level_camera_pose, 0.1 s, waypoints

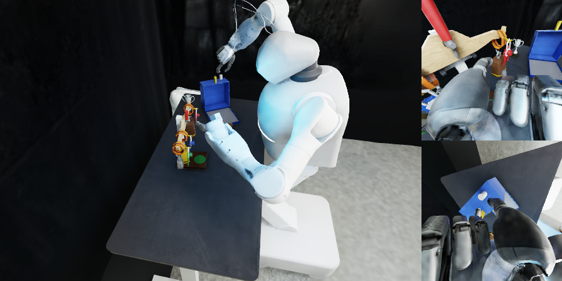R 76 728 1467, -15 95 26, 95 7 30, 30, tips -54 -74 198, -50 -109 198, -27 -76 98, -7 -80 92, 11 -87 83. L -46 761 959, -52 -5 85, 54 76 37, 39, tips -50 73 198, -49 120 198, -22 76 100, -3 78 94, 16 85 83. Camera 973, 0 67 74, 100 0 0
R519682617485595526595507530030t500500500i500500500m500500500r500500500l500500500 L488690490448495585554576537039t500500500i500500500m500500500r500500500l500500500

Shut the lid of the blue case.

R519683617484595526595507530040t499502501i499497501 L488690490448495585553576537041t501501500
